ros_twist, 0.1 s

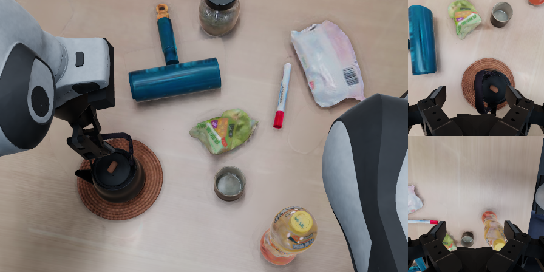R 332 -249 303, 0 -2 -100, -100 0 0, 85. L 397 154 169, 5 -28 -96, -97 -24 2, 85. Camera 118 -47 889, 36 6 -93, 15 -99 0

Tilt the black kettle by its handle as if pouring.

right_twist: {linear: {x: 0.000, y: 0.000, z: 0.000}, angular: {x: 0.00, y: 0.00, z: 0.00}}
right_gripper: {position: 0.085}
left_twist: {linear: {x: -0.002, y: 0.009, z: 0.052}, angular: {x: 0.00, y: 0.00, z: 0.00}}
left_gripper: {position: 0.085}
